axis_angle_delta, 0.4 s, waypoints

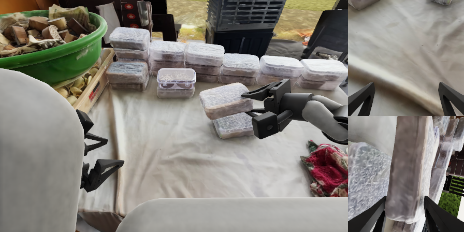R 402 -129 115, 66 58 -48, 37 31 88, 44. L 288 216 63, 56 -63 -54, -75 -67 0, 79. Base. Camera 62 60 416, 70 1 -71, 0 -100 -1

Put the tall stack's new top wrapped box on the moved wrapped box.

right position: -0.4 -1.8 0.0; rotation: -0.08 0.25 0.97 1.6; gripper: 0.0
left position: 0.0 0.0 0.0; rotation: 0.61 0.72 0.33 0.1; gripper: 8.0
base: 0.0 0.0 0.0
